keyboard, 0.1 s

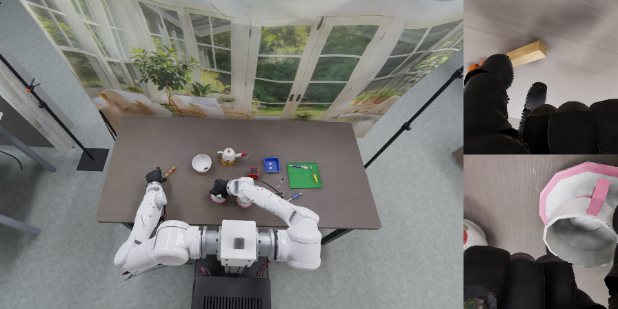R -39 1369 530, -9 98 -16, 85 -1 -53, 56, tips -6 -105 202, 2 -180 198, -3 -123 118, 10 -123 107, 24 -121 99. L -384 1372 619, 38 81 45, -76 -1 65, 29, tips -23 121 197, -21 159 195, -28 122 116, -12 121 111, 6 120 103. Camera 1408, 2 87 49, 100 -2 0

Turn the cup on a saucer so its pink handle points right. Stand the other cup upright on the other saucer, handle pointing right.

R> x43 L> f3 x1
